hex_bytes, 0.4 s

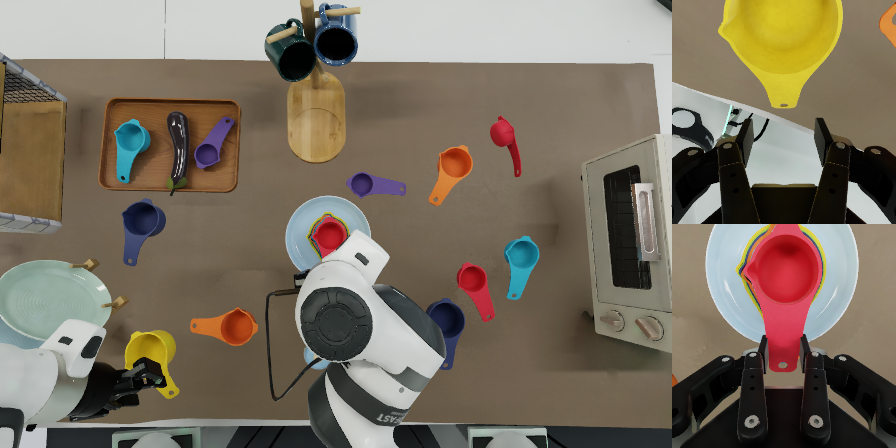R -5 669 -15, -2 99 13, 99 1 10, 33. L -341 651 -231, 23 91 -35, 84 -1 54, 55. Camera 753, 0 99 11, 100 0 0

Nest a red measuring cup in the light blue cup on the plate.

8018017F5800800800FF38008008008008008005FF
